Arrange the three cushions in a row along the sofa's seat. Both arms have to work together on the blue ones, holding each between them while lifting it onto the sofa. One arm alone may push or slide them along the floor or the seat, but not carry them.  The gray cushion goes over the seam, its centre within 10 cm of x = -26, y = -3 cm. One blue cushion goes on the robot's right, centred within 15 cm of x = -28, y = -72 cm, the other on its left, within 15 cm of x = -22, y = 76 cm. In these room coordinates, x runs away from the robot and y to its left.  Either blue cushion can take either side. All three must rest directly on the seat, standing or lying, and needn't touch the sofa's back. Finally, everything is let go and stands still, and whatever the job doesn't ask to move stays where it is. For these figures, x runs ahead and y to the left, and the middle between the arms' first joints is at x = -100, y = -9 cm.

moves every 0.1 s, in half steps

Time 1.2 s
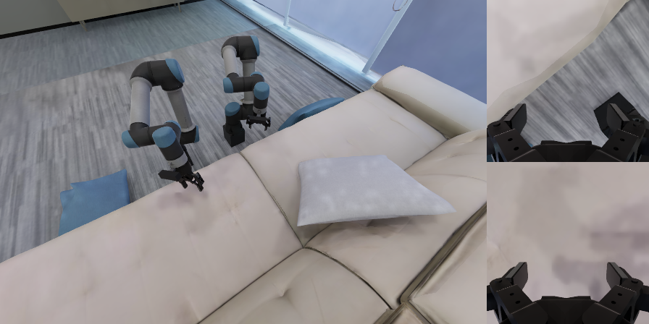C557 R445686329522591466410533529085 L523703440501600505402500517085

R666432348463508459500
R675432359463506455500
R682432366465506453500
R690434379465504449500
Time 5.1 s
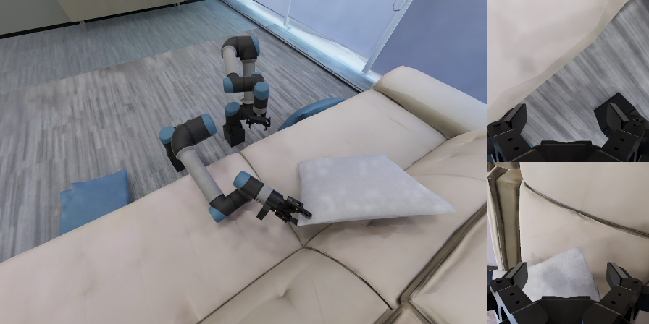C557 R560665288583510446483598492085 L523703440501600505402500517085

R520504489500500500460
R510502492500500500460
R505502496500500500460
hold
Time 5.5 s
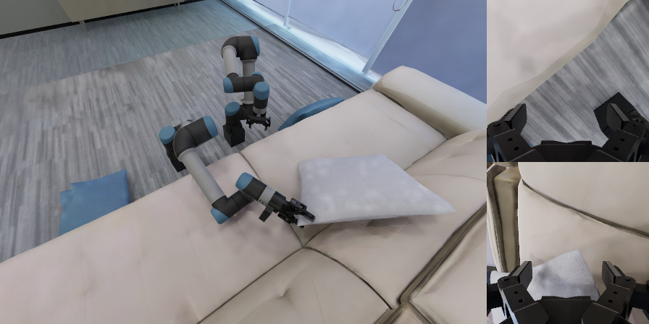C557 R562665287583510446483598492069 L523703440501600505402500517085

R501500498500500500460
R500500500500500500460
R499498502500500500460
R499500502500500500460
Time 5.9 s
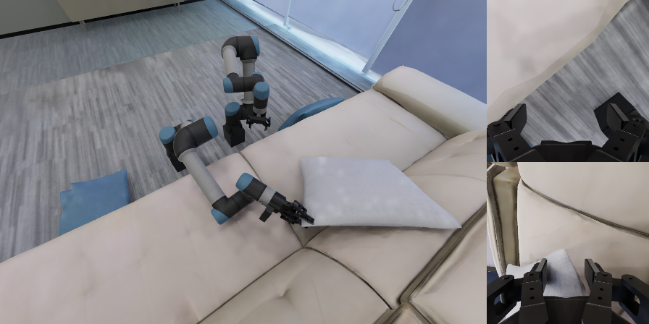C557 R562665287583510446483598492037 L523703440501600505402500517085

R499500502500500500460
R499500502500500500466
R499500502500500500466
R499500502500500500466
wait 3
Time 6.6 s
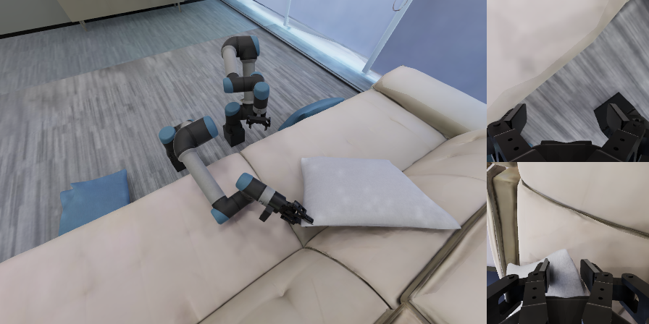C557 R562665287583510446483598492034 L523703440501600505402500517085

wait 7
R494498505
R485498511
R465498529
R446498545
R422500562
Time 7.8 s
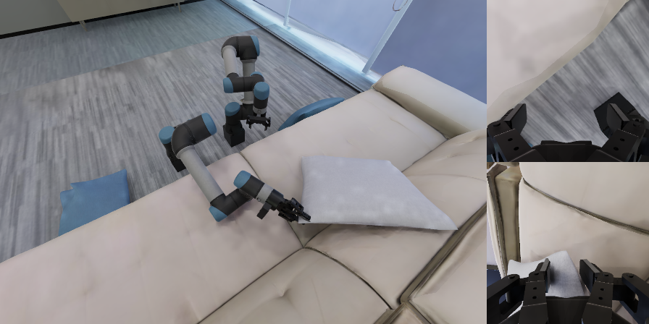C557 R559665291583511446483598492032 L523703440501600505402500517085

R401500575
R383500579500500500469
R372500578500500500470
R360500568500502500472
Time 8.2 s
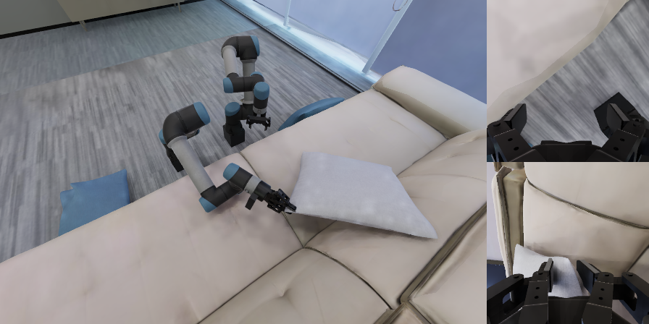C557 R546665300584511446483598493026 L523703440501600505402500517085

R353498556500502500474
R346498538500502500475
R341498525498502499476
R338498511498500499477
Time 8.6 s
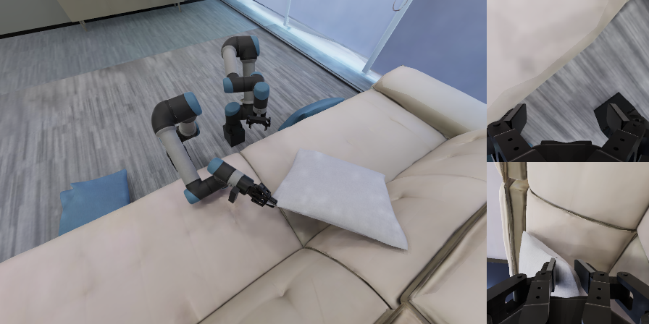C557 R529665306583511446482598493022 L523703440501600505402500517085

R338498501498500499478
R336496493498500499479
R336496487498500499480
R336496483498502499481
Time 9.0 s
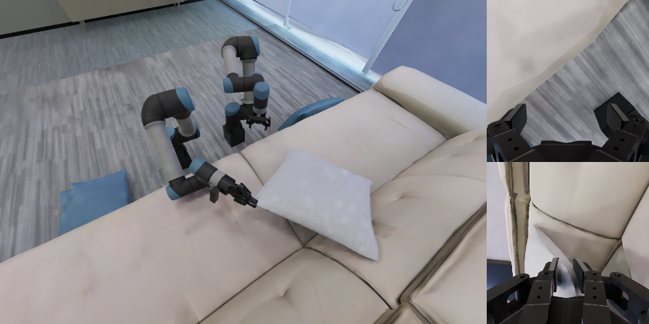C557 R510665306584511446483598493018 L523703440501600505402500517085

R337496481497502500482
R337496478497502500483
R337496478497502500484
R348498479500502500484
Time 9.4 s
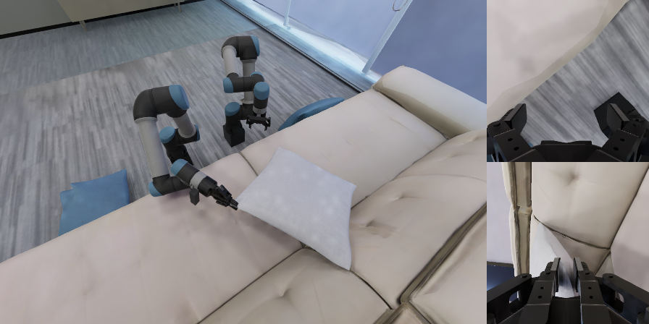C557 R491665304583511446482598493015 L523703440501600505402500517085

R359498482
R387498484500500500486
R410498488498500499487
R440498492498500499487
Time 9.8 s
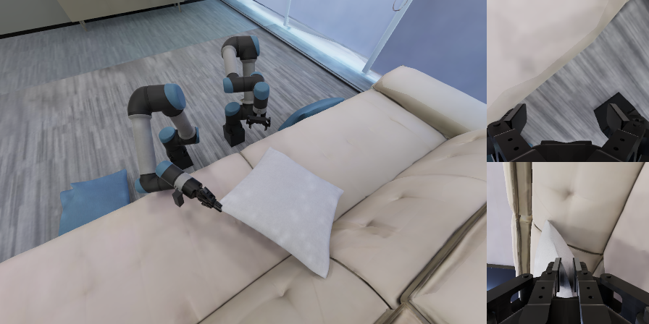C557 R477665302583511446483598493013 L523703440501600505402500517085

R463498494
R478498497
R488498496
R492498497
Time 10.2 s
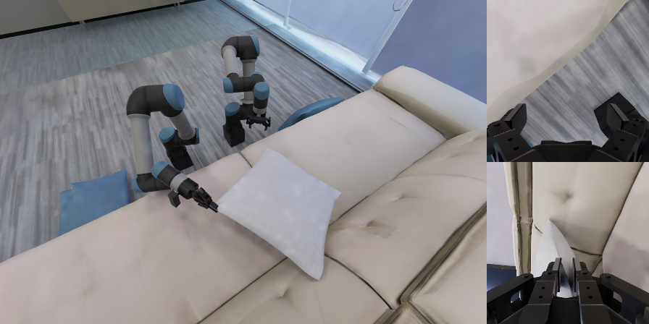C557 R474665302584511446483598493013 L523703440501600505402500517085

R492496497
R494496498
R496498499
hold
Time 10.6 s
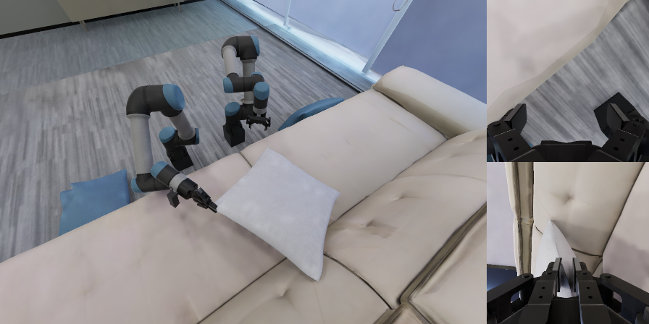C557 R473665301583510446483598492013 L523703440501600505402500517085

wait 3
L509496501500504503500
L519494501499506504500
R500500500500500500540 L545486505499514509500
R500500500500500500540 L567478508496520512500
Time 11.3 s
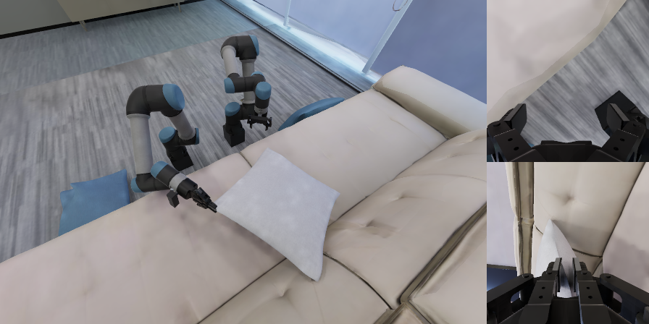C557 R473665301583510446483598492012 L525703441499600505402498520085

R496500502500500500540 L603468516492530519495
R494500505500500500540 L632460524489540522495
R485498511500500500540 L666454538483546525492
R476496517500500500540 L689450552479552527490
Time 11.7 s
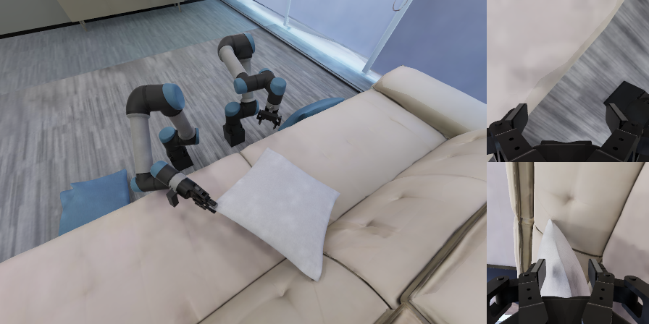C557 R472665302583510446483598492050 L540699443491600502407491535081

R459490530500500500538 L703452569473554525491
R445486540500500500533 L710456584468554521493
R425480555500500500529 L709462603463552518491
R411476567500500503518 L704466617459548513494
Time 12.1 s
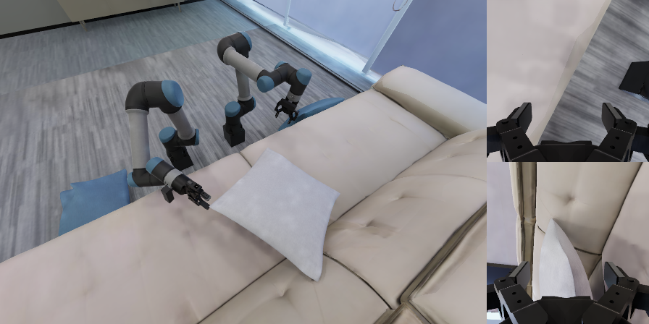C557 R466663306583510445483598492083 L564693452480598494418487556074

R419472577498496506505 L696472635457544506492
R430470585496494509500 L688476647456542501493
R473472591491486516492 L678480661457540495492
R510472593489482522492 L668484672456538489494
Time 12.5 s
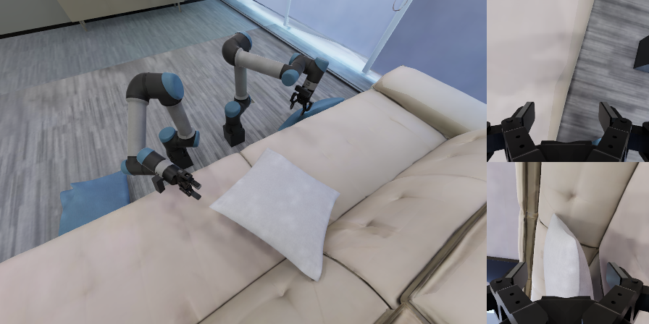C557 R458659316584512447479597490085 L587690469476595480430497571067

R567476596483474532483 L654488684459534486492
R612480598478468538483 L644490692458532483493
R651486609473460545478 L630494701460530477491
R676490619470454550481 L619496710461530475493
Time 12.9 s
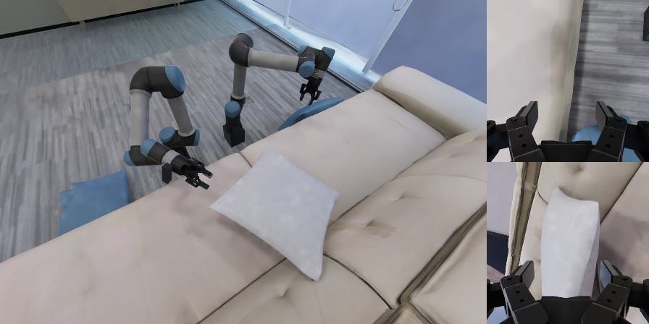C557 R469657328587521456467592479070 L605689491479592467441514579061

R684494634468450553479 L604498717465528470492
R684498649465446554482 L593500722466526469494
R674500666464442555478 L577502728468524465492
R662502680462438554483 L566504732470522462494
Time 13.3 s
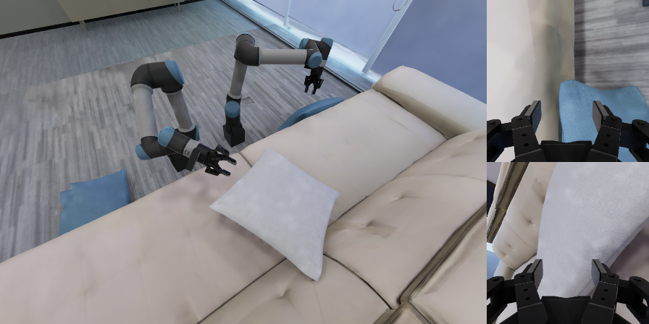C557 R491657344589536471455579458052 L616689518485589456453533582054

R645504694460436553478 L553506735473520459492
R630504704460432550481 L541508737475520458493
R611504715458430549478 L541514727478516458491
R596504722458428546481 L544518716479514461493
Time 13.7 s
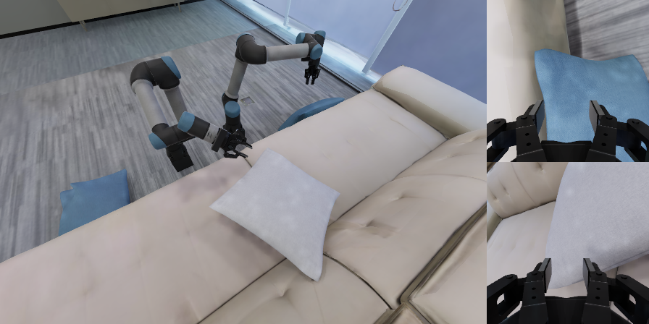C557 R507658368585552488454560434034 L622691545496585447466549581048

R575504727457426543478 L558528695479508463494
R559504729457424543482 L574538677480502466495
R549510723455424539478 L598554649478496472500
R546514713453426535482 L618566627477490477500
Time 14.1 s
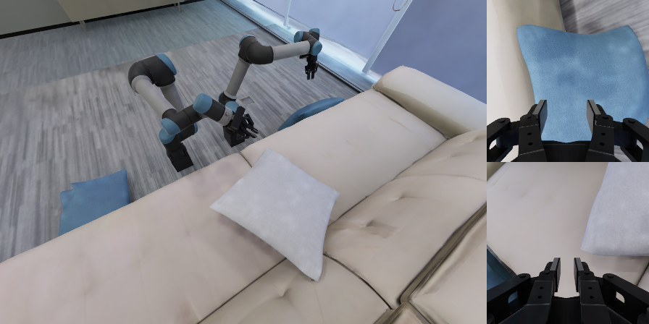C557 R516659395575566502469538413015 L631695567506580440475560576043

R557524694448428529484 L637580608475486480500
R568534678444432524487 L649592595475484483500
R595550657437436517492 L652604587474482484500
R616562640433440509500 L652614583473482486500
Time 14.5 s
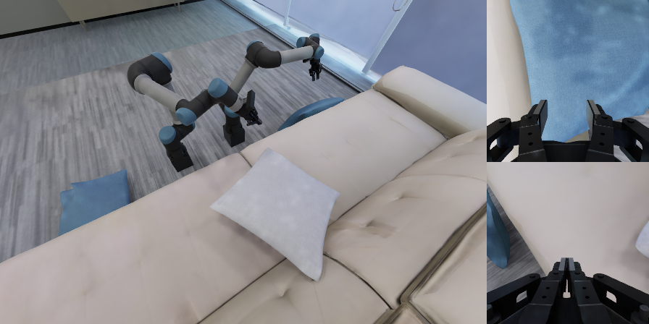C557 R523662416566574506493514401002 L648705579516572433476569568042

R639574632428444501500 L645626580470482487500
R656582629426448494500 L639634581470482487500
R660588637425452489500 L626640579470482487500
R661590647425454484499 L615642576470482487500
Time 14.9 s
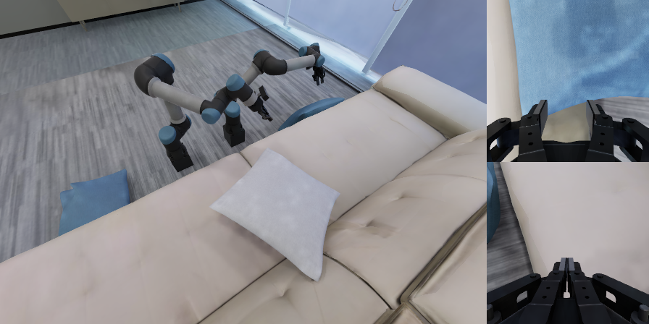C557 R541671432567574498515484403002 L665721588525562426475578557042

R649590663428458481499 L598634569475484487500
R640590677431460481499 L581624562476484488500
R621590690434464478499 L563602549482488490500
R606588701437466478499 L547582541486490492500
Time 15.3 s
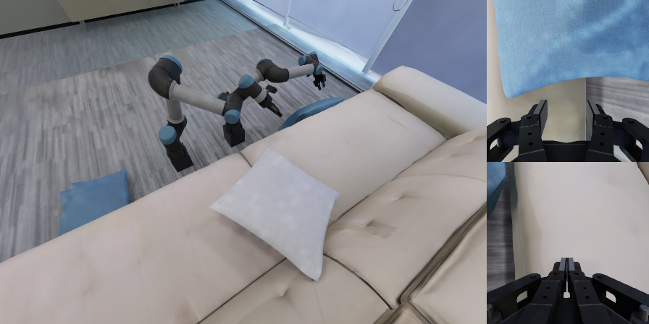C557 R558682451574567489528455416002 L675736595532553422475584548042

R587592703443470477499 L532556527489494495500
R574594701447472478499 L519536518492496497500
R564602687456476479499 L511522512
R556610674464480482499 L505512506
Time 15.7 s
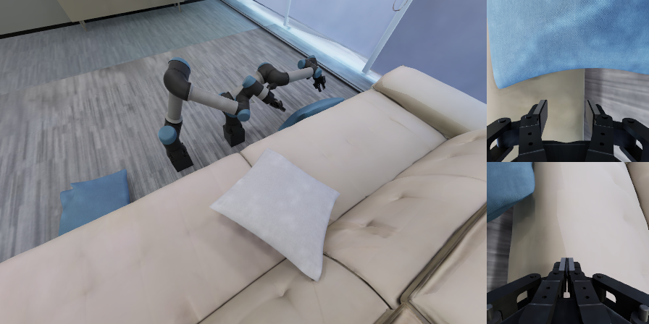C557 R567692474581556484532434432002 L678741598535550421476586544042

R553624647473486486499 L502506504
R552634627481490489499 L500504503
R555646602487494494499
R559652586492496497499
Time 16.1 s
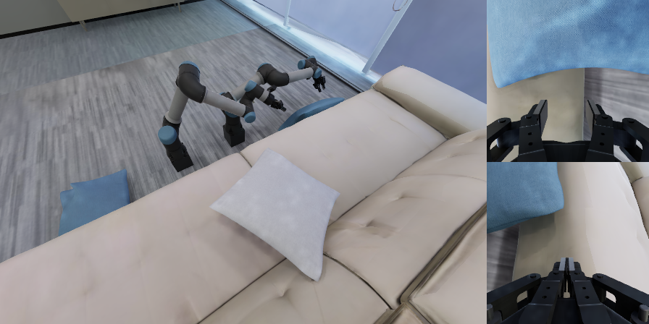C557 R574707490585550483531427440002 L678742598535550421476587543042

R558650570
R557646562
R549630552
R544614545
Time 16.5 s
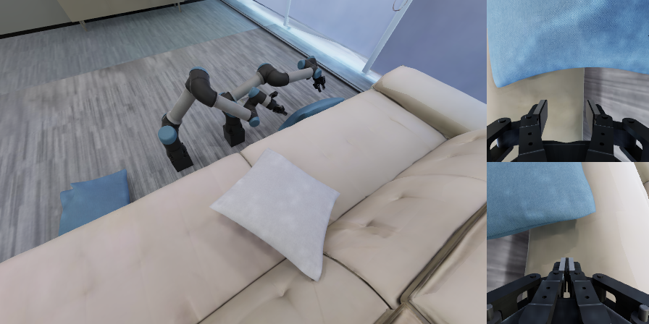C557 R580723497585550483531426441002 L678742598535550421476587543042

R534590536
R525570527
R516548519
R511532512
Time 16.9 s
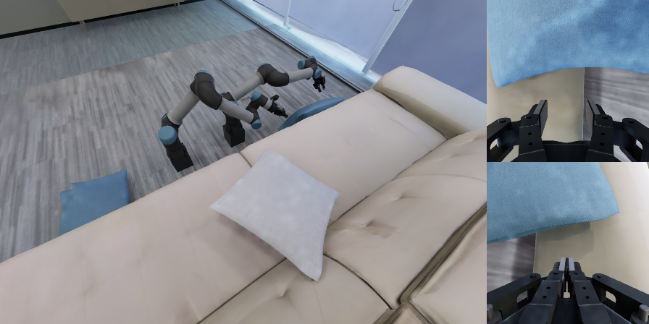C557 R584732500585550483531426441002 L678742598535550421476587543042

R506522509
R503514507
R503512507
R501510506
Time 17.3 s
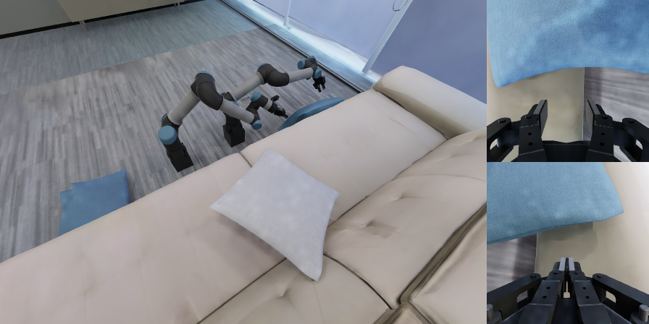C557 R584733501585550483532426441002 L678742598535550421476587543042

R501508506
R500506503
R500504503
hold
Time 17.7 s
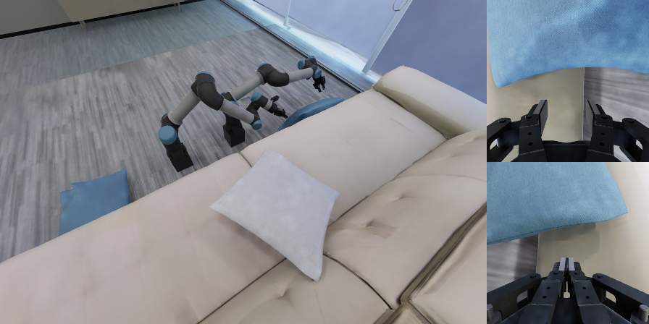C557 R584734501585550483532426441002 L678742598535550421476587543042

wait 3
R500506500 L507506493
R500514500 L512512486503500500500
R500534500 L529530466504498501500
R499554502 L543550449
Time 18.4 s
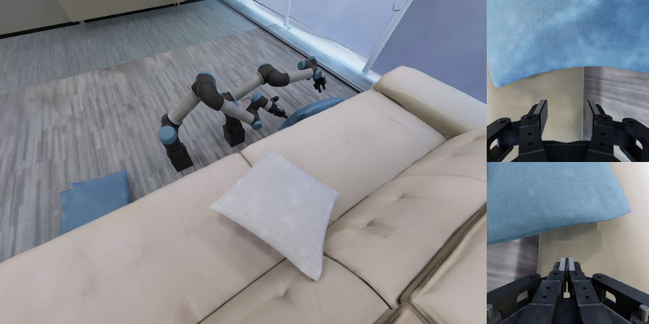C557 R584736501585550483532426441002 L680743597535550421476586544042

R497578500 L561568428506496502500
R496596502 L574580412506496502500
R496610502 L583594399508496503500
R495618504 L588604393508496503500
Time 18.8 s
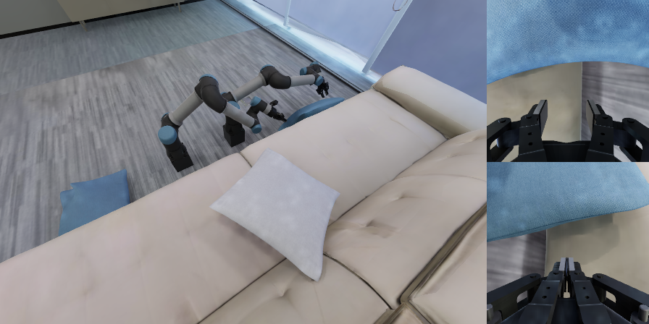C557 R584746502585550483532426441002 L688752587536553423475585546042

R495622504 L589606391508496503500
R495622504 L587608390508496503500
R497618505500498500499 L570596397508496503500
R498612503 L554584406508498503500
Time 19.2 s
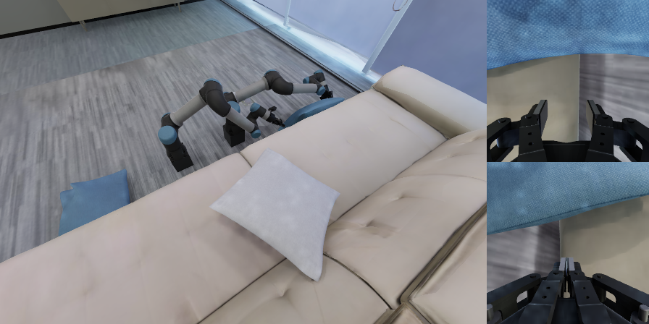C557 R584760502585550483532426441002 L698764575537556426473583549042

R498592503 L524562421
R498574503 L496546433500502503500
R499550502 L472530446497506505500
R499532502 L456516455494510505500
